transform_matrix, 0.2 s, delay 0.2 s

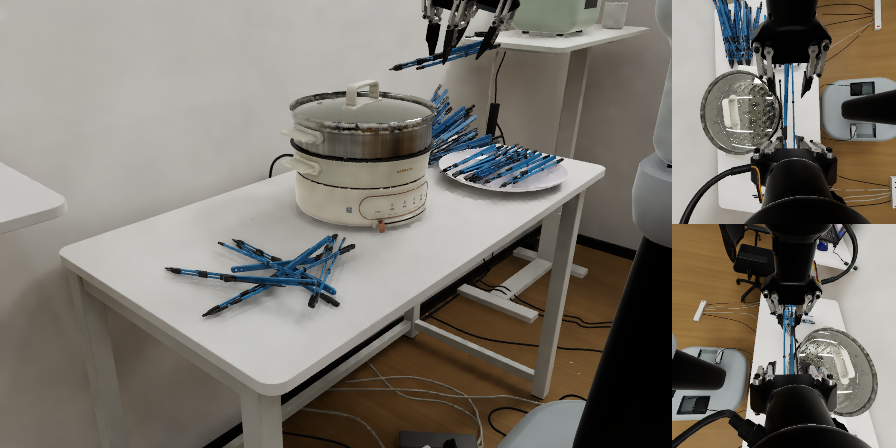R 420 -20 340, 15 50 -85, 98 0 18, 50. L 421 67 339, 17 -9 -98, -98 1 -17, 24. Camera -132 948 483, 61 -69 -40, -75 -66 0
right matrix: -0.084 0.985 0.154 0.420 0.866 -0.004 0.501 -0.020 0.493 0.175 -0.852 0.340; gripper: 0.050
left matrix: -0.025 -0.985 0.173 0.421 -0.996 0.010 -0.088 0.067 0.085 -0.174 -0.981 0.339; gripper: 0.024

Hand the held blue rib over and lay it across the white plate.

right matrix: -0.082 0.985 0.155 0.420 0.866 -0.006 0.500 -0.020 0.494 0.175 -0.852 0.341; gripper: 0.008
left matrix: -0.025 -0.984 0.174 0.421 -0.996 0.009 -0.090 0.067 0.087 -0.176 -0.981 0.340; gripper: 0.000
